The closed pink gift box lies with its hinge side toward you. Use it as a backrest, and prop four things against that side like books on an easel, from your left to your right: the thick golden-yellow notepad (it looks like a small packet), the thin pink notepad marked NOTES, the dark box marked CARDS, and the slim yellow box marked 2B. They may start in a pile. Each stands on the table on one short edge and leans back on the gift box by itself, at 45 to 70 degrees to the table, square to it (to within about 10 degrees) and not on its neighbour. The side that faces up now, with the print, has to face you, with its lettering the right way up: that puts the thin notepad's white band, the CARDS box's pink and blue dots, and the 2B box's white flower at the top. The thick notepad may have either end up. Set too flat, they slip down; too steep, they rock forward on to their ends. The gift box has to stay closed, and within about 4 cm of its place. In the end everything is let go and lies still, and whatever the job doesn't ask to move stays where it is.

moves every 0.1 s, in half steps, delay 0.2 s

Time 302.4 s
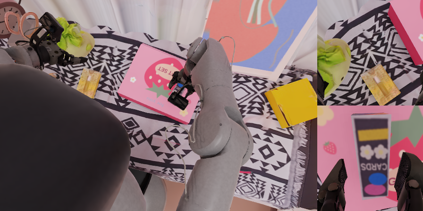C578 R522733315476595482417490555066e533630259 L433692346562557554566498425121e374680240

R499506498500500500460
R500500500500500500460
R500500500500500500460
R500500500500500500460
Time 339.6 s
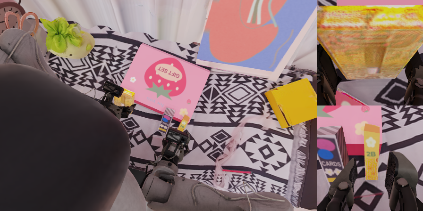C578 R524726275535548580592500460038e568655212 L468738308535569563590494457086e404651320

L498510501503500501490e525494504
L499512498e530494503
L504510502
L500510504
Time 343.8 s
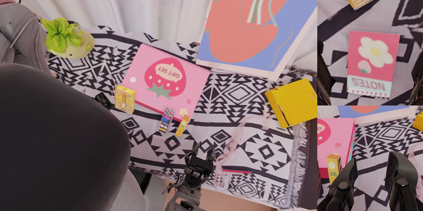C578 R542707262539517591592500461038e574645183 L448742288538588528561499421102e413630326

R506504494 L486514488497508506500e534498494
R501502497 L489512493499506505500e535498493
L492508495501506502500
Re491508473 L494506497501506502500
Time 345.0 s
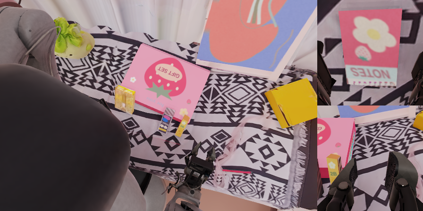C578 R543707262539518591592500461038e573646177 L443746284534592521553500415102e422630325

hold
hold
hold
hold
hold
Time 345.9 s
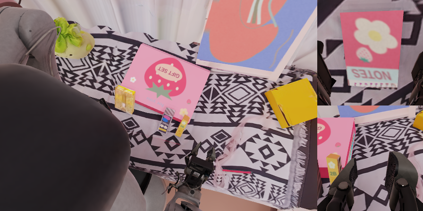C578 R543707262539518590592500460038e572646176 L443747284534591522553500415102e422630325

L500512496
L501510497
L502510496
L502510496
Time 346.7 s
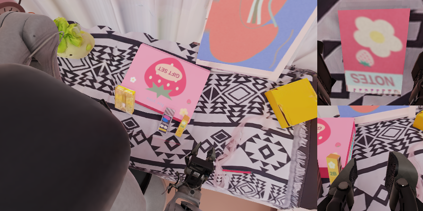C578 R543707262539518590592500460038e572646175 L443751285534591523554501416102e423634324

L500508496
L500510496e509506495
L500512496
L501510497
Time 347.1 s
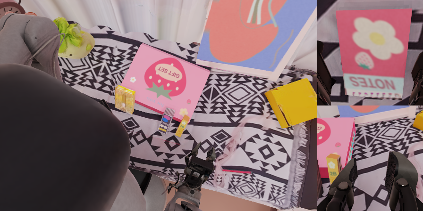C578 R543707262539518590592500460038e572646175 L443753285534591522554500416102e423635323

L499510498
L498512497
L497512495
L500500500
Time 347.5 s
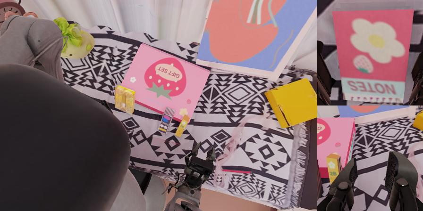C578 R543707262539518590592500460038e572646175 L443754285535591522554500416103e424636323

L500500500500500500500
L500498500
hold
L499496498
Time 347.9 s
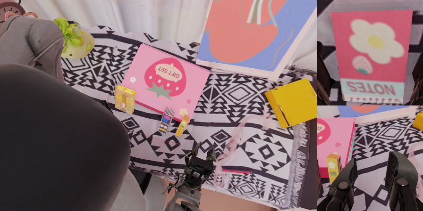C578 R543707262539518590592500460038e572646175 L444754285535591523554500416103e424636323

L499492498
L499492498500500500460
L499496498500500500460
L498500501500500500460
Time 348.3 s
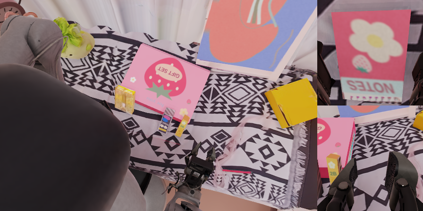C578 R543707262539518590592500460038e572646175 L444753284535591522553500415091e424636323

L498500501500500500460
L498500501500500500460
L500500500500500500460
L499486498
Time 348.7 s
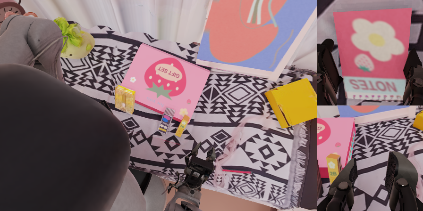C578 R543707262539518590592500460038e572646175 L444753284535591522554500416082e424635323

L499470498
L500442500
L501422502
L503448501
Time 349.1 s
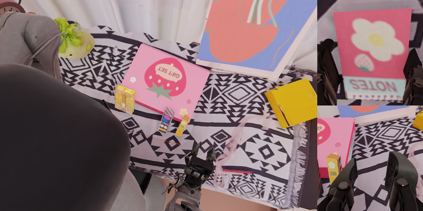C578 R543707262539518590592500460038e572646175 L443747284535591522553500415082e423632324

L503482501
hold
hold
L509496499497514506490
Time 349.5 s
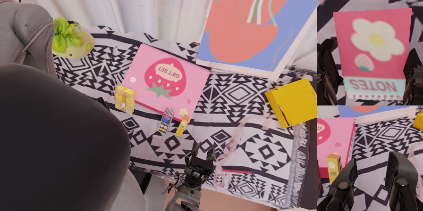C578 R543707262539518590592500460038e572646175 L444741284535591522553500415082e424624325

L517494502494530510490
L528492504494538510490
L526492505496538514490
L529492506498540513490
L531492505498540513490
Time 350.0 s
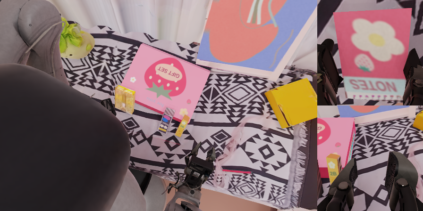C578 R543707262539518590592500460038e572646175 L447740283530595510533499406082e434614321

L531492505501538513490
L534492503501538513490e545456462
L537492499501538513490e539462463
L538492501501538513490
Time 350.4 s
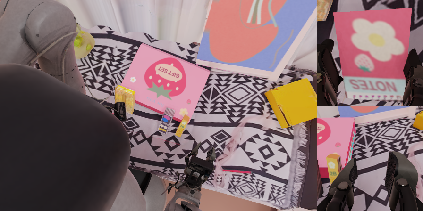C578 R543707262539518590592500460038e572646175 L452738283521598501506499400082e445604314

L537492499503538512490
L536492502504538511490
L535492500503538512490e516484479
L536492502505538513490e506490490
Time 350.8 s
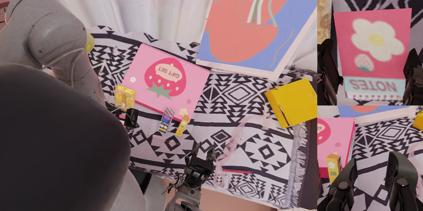C578 R543707262539518590592500460038e572646175 L458737283511599497480499402082e452598306

L538492501506536510490
L537492499506538510490
L534494503507538512490e510500489
L534494503509538511490e501506502
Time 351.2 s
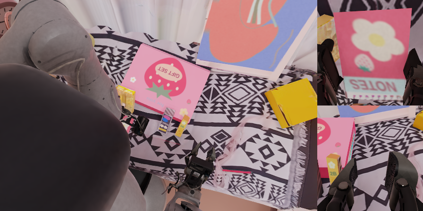C578 R543707262539518590592500460038e572646175 L464736283501600499454499411082e456595302

L534494499506536510490
L531494498506538510490
L532492507510538508490e509510495
L530492508512538509490e500516507
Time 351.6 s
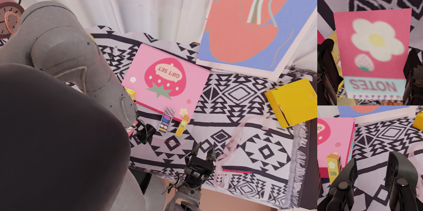C578 R543707262539518590592500460038e572646175 L470734284492599507429499430082e458596298

L531496501510536508490
L531496501509536507490
L527494507512538505490e506514499
L528494512515538505490e498520513
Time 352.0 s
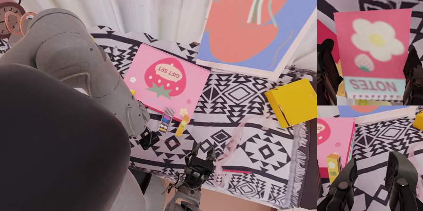C578 R543707262539518590592500460038e572646175 L475733286489598518413499451082e460598297

L524498502510536506490
L525498504509536504490
L524496509514538504490e504518502
L524496514515538503490e497524515
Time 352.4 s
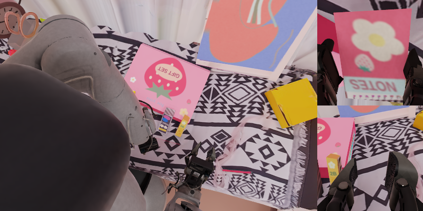C578 R543707262539518590592500460038e572646175 L480732289492595529403499476082e462600296

L524500505510536501490
L525500506512536500490
L520502511514538501490e499524510
L517504513514538501490e491532524
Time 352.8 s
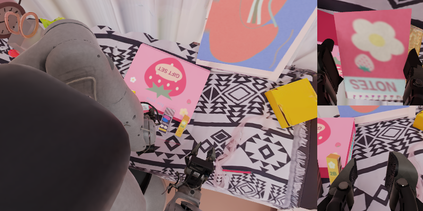C578 R543707262539518590592500460038e572646175 L485731291501592540400500503082e462603296

L516512507511534498490
L517514506511536498490
L511518507509528499490e492536518
L504520502506518499490e481546534
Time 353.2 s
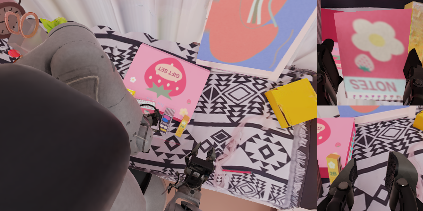C578 R543707262539518590592500460038e572646175 L489732294512588546403500526082e462607297

L502520499502508499490
L502516496502508499490
L504514502502508499490e482534525
L501514502503508501490e475540533
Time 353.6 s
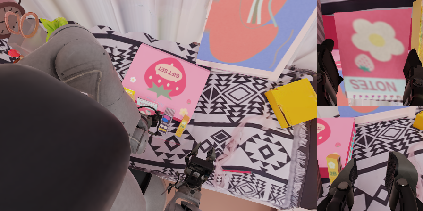C578 R543707262539518590592500460038e572646175 L490736295517587547406499535082e460613301

L502514499502504499490
L505512497501506497490
L504506500e486520515
Le486518515
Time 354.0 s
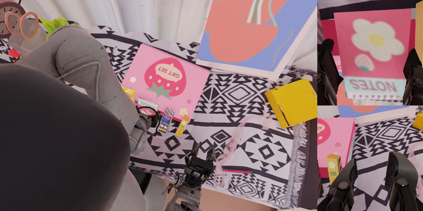C578 R543707262539518590592500460038e572646175 L491738295520586548408499540082e458618304

hold
L502500496
hold
hold
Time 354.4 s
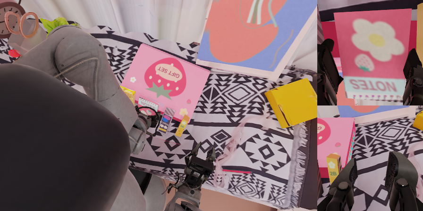C578 R543707262539518590592500460038e572646175 L491738295520586547409499541082e456620305

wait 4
L501504502
L502508503498502501490
L499508503e483520515
L496510505e479528519
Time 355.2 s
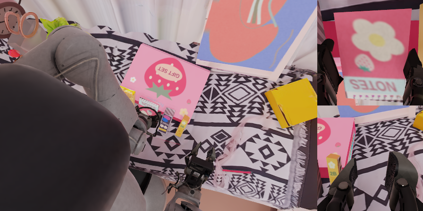C578 R543707262539518590592500460038e572646175 L491739295521586547409500542082e456621306

L498512501
L500512500
L501512502
L497512499e484524509
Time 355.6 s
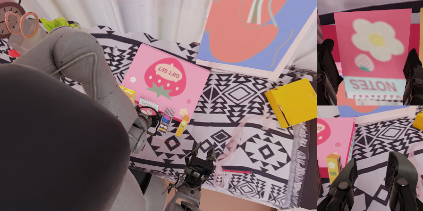C578 R543707262539518590592500460038e572646175 L491741296521586547409500542082e453625308

L496512500e482526513
L497512499
L500510500
L499510498
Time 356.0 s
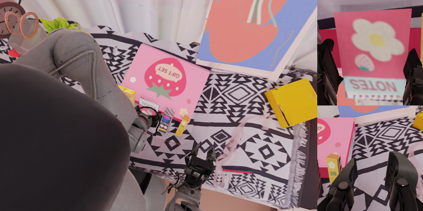C578 R543707262539518590592500460038e572646175 L491743296521586547409499542082e452628309

L500500500
L500500500
hold
hold
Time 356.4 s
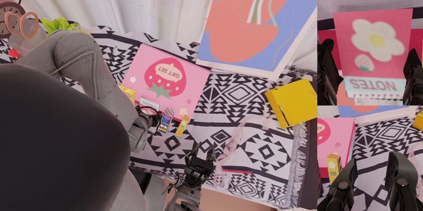C578 R543707262539518590592500460038e572646175 L491743296521586547409499542082e452628309

L501500502502500499514
L501500502502500499512
L498500501500500500510
hold
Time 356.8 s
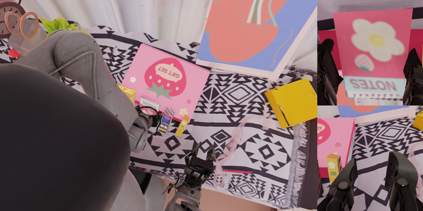C578 R543707262539518590592500460038e572646175 L492743296521586547409500542092e452628309

hold
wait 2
L499482498
L498464497
L499430491
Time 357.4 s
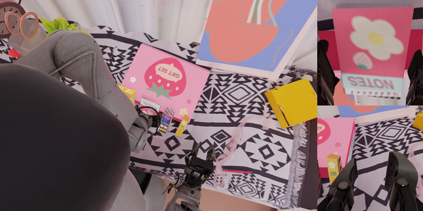C578 R543707262539518590592500460038e572646175 L491741296521586547409499542092e451625310

L499406487e479446524
L501398486e479440519
L500406484
L501430490
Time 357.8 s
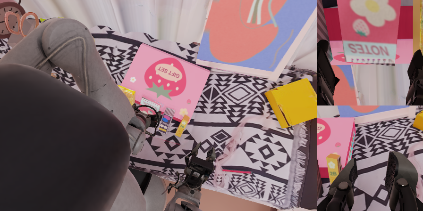C578 R543707262539518590592500460038e572646175 L490727294520586547409499541092e449618312

L504452495
L501478497
L503492498e508486493
Le508490493
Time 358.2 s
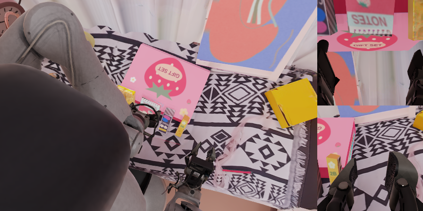C578 R543707262539518590592500460038e572646175 L490716293521586547409499542092e447610313

hold
hold
hold
hold
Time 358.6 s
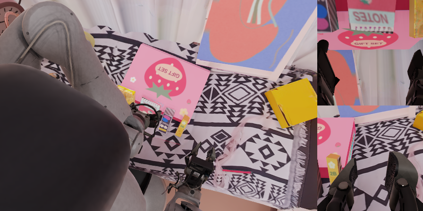C578 R543707262539518590592500460038e572646175 L490716293521586547409499542092e448609313

hold
hold
hold
hold
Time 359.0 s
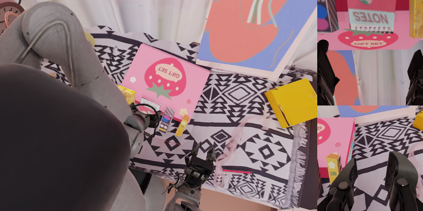C578 R543707262539518590592500460038e572646175 L490716293521586547409499542092e448609313

hold
hold
hold
hold
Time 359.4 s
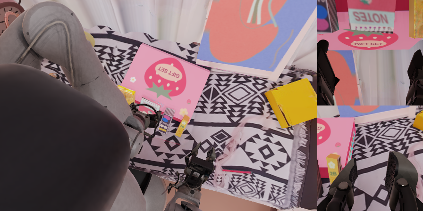C578 R543707262539518590592500460038e572646175 L490716292521586547409499542092e448609313

hold
hold
hold
hold
